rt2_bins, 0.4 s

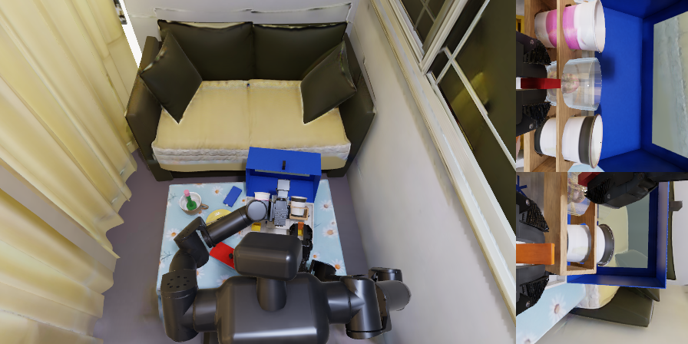R 405 -180 90, 95 -16 -25, -16 -99 1, 25. L 465 -86 144, 47 -8 -88, -16 -99 1, 12. Camera -143 45 1392, 54 -3 -84, -5 -100 1

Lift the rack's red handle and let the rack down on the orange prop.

0 129 129 122 128 128 128 223 128 128 128 128 128 128 255
